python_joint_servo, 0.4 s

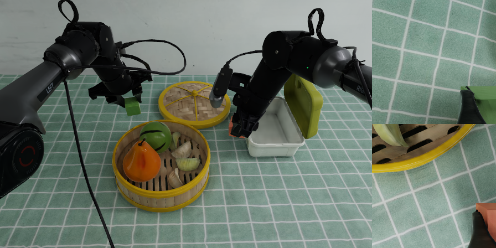R joints 20 123 -109 7 66 -54, 456 -100 100, 20 20 -96, 94 -31 13, 31. L joints -13 134 -130 -5 64 -25, 554 154 102, 38 -15 -91, 18 -95 24, 33. Camera 14 27 513, 74 -2 -68, -2 -100 1
right.servo_j([0.352, 2.147, -1.905, 0.128, 1.146, -0.950])
right.gripper.move(0.031)
left.servo_j([-0.226, 2.340, -2.261, -0.083, 1.122, -0.442])
left.gripper.move(0.033)

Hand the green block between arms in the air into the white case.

right.servo_j([0.350, 2.075, -1.812, -0.144, 1.082, -1.070])
right.gripper.move(0.025)
left.servo_j([-0.226, 2.340, -2.261, -0.083, 1.119, -0.442])
left.gripper.move(0.028)
